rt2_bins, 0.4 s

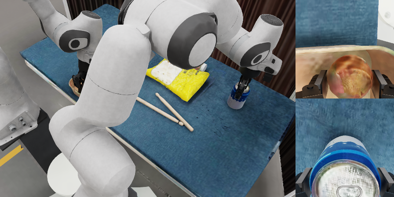R 619 -387 92, -1 0 -100, -99 -16 1, 63. L 251 134 34, -31 0 -95, -95 1 31, 44. Camera -134 -541 889, 47 40 -78, 65 -76 0

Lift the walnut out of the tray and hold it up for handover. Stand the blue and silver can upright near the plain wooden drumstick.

0 129 128 146 128 128 128 185 139 127 159 128 128 128 244
